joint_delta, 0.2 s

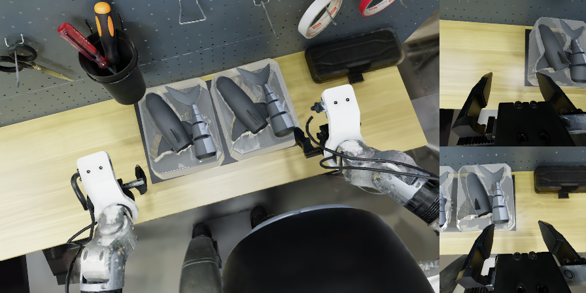R joints -19 -54 28 -15 73 30 -35, 269 -180 137, 65 4 -76, 5 -100 -1, 74. L joints -8 33 -3 -15 -46 44 23, 270 212 127, 67 5 -74, 6 -100 -2, 74. Camera 126 47 839, 21 -5 -98, -24 -97 0

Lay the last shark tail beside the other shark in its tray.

done
